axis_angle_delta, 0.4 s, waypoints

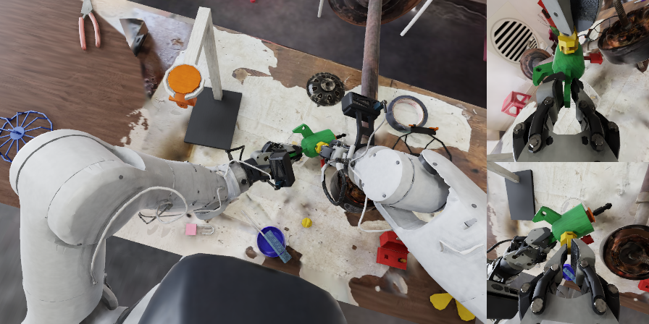R 442 -128 241, 43 30 -85, 10 -95 -29, 4. L 442 -67 190, 65 -74 -14, -68 -50 -54, 9. Camera 203 4 833, 27 7 -96, 26 -97 0

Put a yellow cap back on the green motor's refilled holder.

right position: 0.0 0.0 -0.1; rotation: 0.43 0.30 -0.85 48.8; gripper: 0.0
left position: 0.0 -0.1 0.1; rotation: -0.34 0.07 -0.94 0.2; gripper: 0.0
